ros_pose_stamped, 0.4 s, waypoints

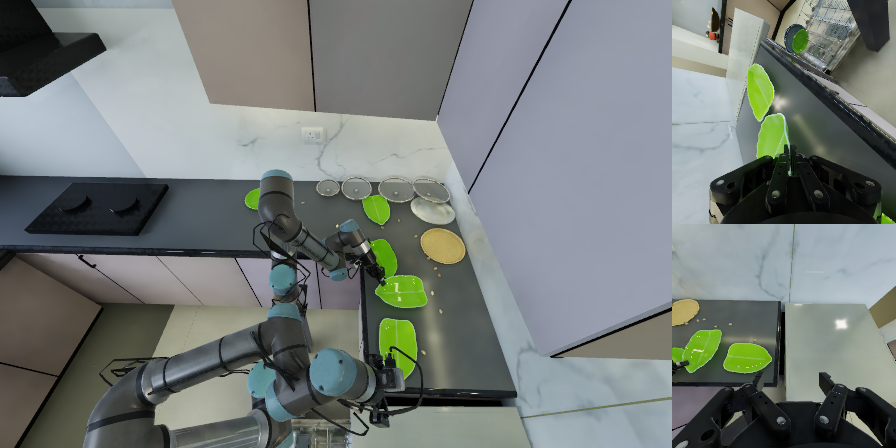R 376 -239 344, 47 1 -88, 2 -100 0, 88. L 438 218 68, 53 -54 -65, -45 47 -76, 4. Camera 246 -344 1153, -2 64 -77, 100 3 0
right_pose: {position: {x: 0.3761, y: -0.2395, z: 0.3437}, orientation: {x: -0.970, y: -0.010, z: -0.241, w: 0.002}}
right_gripper: {position: 0.0876}
left_pose: {position: {x: 0.4380, y: 0.2182, z: 0.0685}, orientation: {x: -0.342, y: 0.842, z: -0.387, w: 0.157}}
left_gripper: {position: 0.0042}

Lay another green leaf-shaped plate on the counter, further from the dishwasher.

left_pose: {position: {x: 0.4364, y: 0.2198, z: 0.0390}, orientation: {x: -0.335, y: 0.849, z: -0.379, w: 0.153}}
left_gripper: {position: 0.0000}
